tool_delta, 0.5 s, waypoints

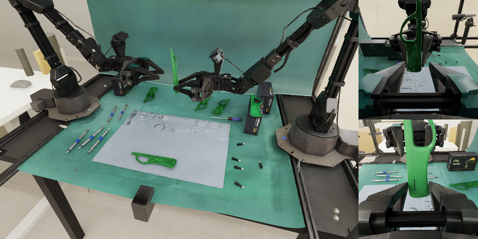R -2 313 666, -96 9 27, 27 1 96, 34. L -78 277 680, 96 6 -27, -27 0 -96, 40. Camera 493, -1 57 82, 100 1 0

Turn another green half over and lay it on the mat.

R497497501501500499490 L492500501500498500499
